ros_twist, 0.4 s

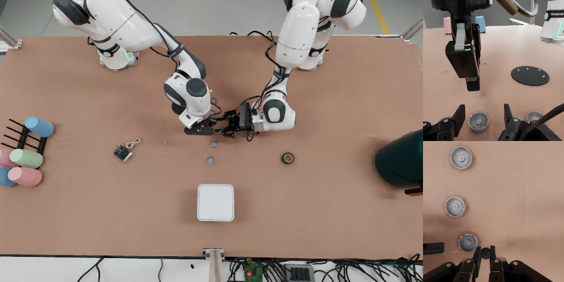R 434 -33 68, -1 0 -100, -2 -100 0, 17. L 417 35 62, -8 -93 -35, -100 9 -1, 57. Camera 855 22 1061, -33 -1 -94, -1 100 -1

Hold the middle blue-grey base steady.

right_twist: {linear: {x: 0.001, y: 0.028, z: -0.033}, angular: {x: 0.00, y: 0.00, z: 0.00}}
right_gripper: {position: 0.000}
left_twist: {linear: {x: -0.004, y: -0.011, z: -0.017}, angular: {x: 0.01, y: 0.00, z: 0.00}}
left_gripper: {position: 0.057}
